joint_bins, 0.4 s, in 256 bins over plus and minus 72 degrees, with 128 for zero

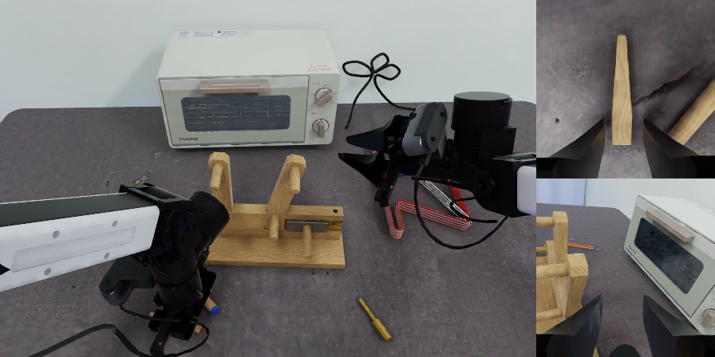R joints 9 99 65 12 -47 -29, 447 -109 206, 52 82 -25, 86 -48 19, 32. L joints -30 105 67 -52 -1 -102, 278 137 13, 1 -1 -100, 95 -31 1, 31. Camera -38 32 606, 73 -3 -69, -3 -100 0

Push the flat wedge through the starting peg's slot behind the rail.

128 128 128 128 128 128 94 128 128 128 128 128 128 0
